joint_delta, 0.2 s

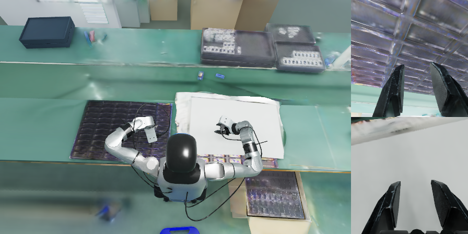R joints -19 -75 3 -7 38 28 70, 270 -187 81, 25 69 -67, 94 -34 1, 37. L joints -113 87 -106 -25 10 -21 -70, 260 191 66, 27 11 -96, -36 93 1, 28. Camera -194 19 1089, 46 2 -89, 6 -100 0

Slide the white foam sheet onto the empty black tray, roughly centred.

R446497540520472487540499 L489452520498484484517501
